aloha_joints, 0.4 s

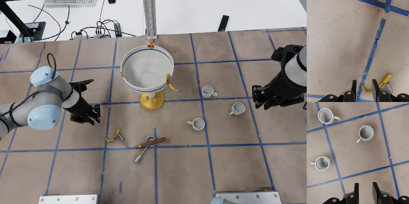R joints 71 -108 110 -92 -90 -4, 384 -368 293, -1 0 -100, -25 -97 0, 24. L joints -80 -95 -121 -65 80 -4, 425 263 89, -16 -20 -97, 26 -95 15, 26. Camera 170 -36 814, 42 4 -91, -3 -100 -5
[-1.393, -1.659, -2.116, -1.127, 1.405, -0.068, 0.30, 1.238, -1.892, 1.920, -1.614, -1.570, -0.074, 0.27]

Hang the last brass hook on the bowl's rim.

[-1.733, -1.741, -2.045, -1.093, 1.604, 0.151, 0.30, 1.238, -1.892, 1.920, -1.614, -1.570, -0.074, 0.27]
